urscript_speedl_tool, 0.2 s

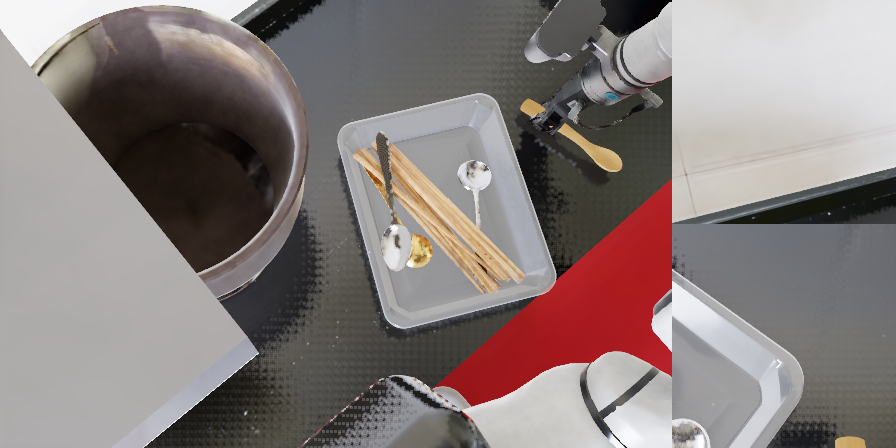R 271 914 432, -21 96 17, 62 0 78, 19. L -447 742 58, -34 57 75, 91 1 40, 66. Camera 944, 0 96 30, 100 0 0

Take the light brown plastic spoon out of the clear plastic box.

speedl(in_tool([-0.008, -0.001, 0.030, 0.00, 0.00, 0.00]), a=5) # right
rq_move(255) # right
speedl(in_tool([0.000, 0.000, 0.000, 0.00, 0.00, 0.00]), a=5) # left
rq_move(0) # left
